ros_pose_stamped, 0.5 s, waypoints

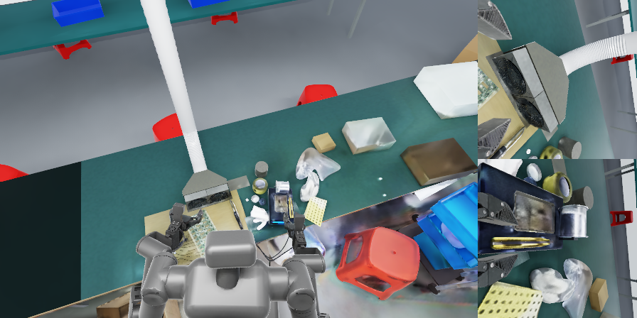R 384 -306 97, 82 2 -57, 2 -100 0, 45. L 372 222 203, 80 -13 -58, -16 -99 -1, 108. Camera -86 -45 1424, 52 2 -85, 3 -100 -1
right_pose: {position: {x: 0.3842, y: -0.3064, z: 0.0970}, orientation: {x: -0.885, y: -0.009, z: -0.465, w: 0.006}}
right_gripper: {position: 0.0445}
left_pose: {position: {x: 0.3719, y: 0.2225, z: 0.2032}, orientation: {x: 0.887, y: -0.075, z: 0.455, w: 0.034}}
left_gripper: {position: 0.1080}

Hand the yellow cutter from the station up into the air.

right_pose: {position: {x: 0.3834, y: -0.3057, z: 0.0912}, orientation: {x: -0.887, y: -0.009, z: -0.461, w: 0.004}}
right_gripper: {position: 0.0079}
